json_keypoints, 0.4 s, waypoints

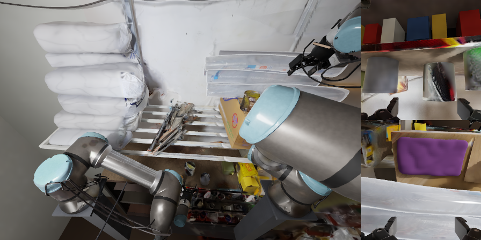R 374 -526 982, 48 -1 -88, 1 100 -1, 87. L 285 -66 92, 92 -27 -27, 28 96 0, 88. Camera -254 2 1236, 76 2 -65, 2 -100 -1
{"right": {"points": [316.7, -524.5, 1087.0, 374.1, -579.3, 982.2, 374.8, -472.0, 981.5]}, "left": {"points": [174.4, -33.7, 124.4, 300.3, -14.3, 91.6, 270.3, -117.6, 91.8]}}

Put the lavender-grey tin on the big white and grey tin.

{"left": {"points": [174.4, -160.1, 105.6, 292.4, -115.7, 68.4, 283.8, -222.7, 68.3]}}
